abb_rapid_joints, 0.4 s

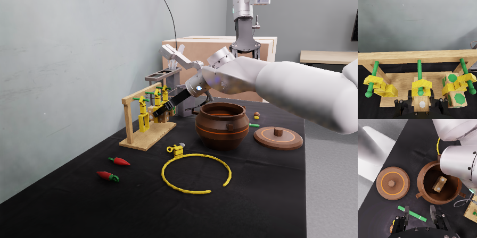R joints 119 25 -129 -75 54 -1 73, 439 -90 233, -19 32 -93, 85 53 0, 42. L joints -50 2 55 -58 -64 27 49, 669 36 91, 80 2 -60, 3 -100 0, 34. Camera 275 695 364, 42 -83 -37, -90 -44 -2
T_ROB_R: MoveAbsJ [118.8,25.2,-128.7,-75.0,53.6,-1.2,72.8], vmax, fine, tool0;
T_ROB_R: g_MoveTo 42.3;
T_ROB_L: MoveAbsJ [-50.3,2.0,54.8,-57.6,-64.2,27.0,48.7], vmax, fine, tool0;
T_ROB_L: g_MoveTo 33.8;

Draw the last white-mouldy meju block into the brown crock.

T_ROB_R: g_MoveTo 43.3;
T_ROB_L: MoveAbsJ [-50.0,4.5,57.8,-61.6,-68.1,25.8,51.7], vmax, fine, tool0;
T_ROB_L: g_MoveTo 30.0;
